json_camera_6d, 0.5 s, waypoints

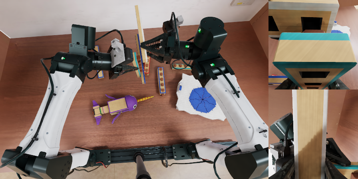R 35 -136 469, -99 -11 13, 11 16 98, 31. L 1 -91 514, 91 -2 42, 11 97 -20, 31. Camera 786, 0 -32 -95
{"right": {"position": [0.035, -0.136, 0.469], "rotation": [0.131, -0.980, 0.147, 0.108, 0.161, 0.981], "gripper": 0.031}, "left": {"position": [0.001, -0.091, 0.514], "rotation": [0.407, -0.232, -0.884, 0.112, 0.973, -0.204], "gripper": 0.031}}

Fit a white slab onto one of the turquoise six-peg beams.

{"right": {"position": [0.034, -0.136, 0.473], "rotation": [0.136, -0.978, 0.160, 0.111, 0.176, 0.978], "gripper": 0.000}, "left": {"position": [0.001, -0.092, 0.513], "rotation": [0.407, -0.228, -0.885, 0.111, 0.973, -0.200], "gripper": 0.000}}
